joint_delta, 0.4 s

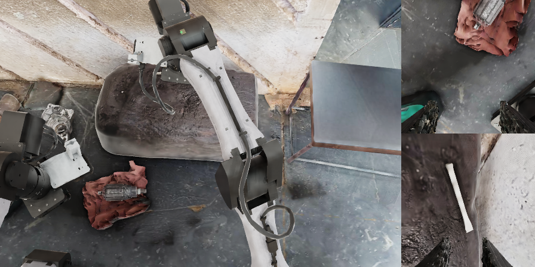R joints 29 128 137 -73 5 -61, 461 8 216, 41 13 -90, 91 -6 41, 28. L joints -2 57 65 -86 0 49, 158 225 202, 19 -1 -98, -77 -62 -15, 51. Camera -55 -81 963, 42 3 -91, 7 -100 0

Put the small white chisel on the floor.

R512613676398519376497 L501503508500483494501
